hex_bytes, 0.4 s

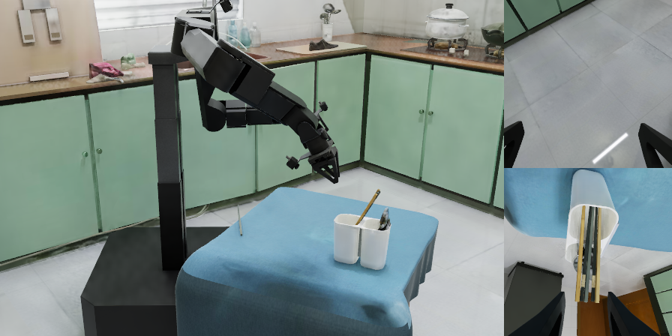R 234 597 1563, 49 87 -8, 23 -4 97, 35. L 304 696 2300, 82 56 10, 2 15 -99, 99. Base. Camera 856, 0 34 94, 100 0 0

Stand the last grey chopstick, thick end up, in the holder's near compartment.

A2B8B57F28DC98B9C1A2180080080080080080002E800800800
